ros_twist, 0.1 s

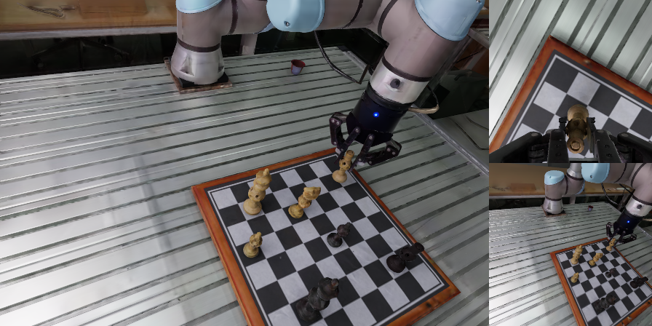R 482 140 93, 0 0 -100, 87 50 0, 25. Camera 722 -272 500, -55 39 -74, 42 89 16

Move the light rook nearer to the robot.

twist: {linear: {x: 0.004, y: 0.003, z: -0.002}, angular: {x: 0.00, y: 0.00, z: 0.00}}
gripper: {position: 0.000}
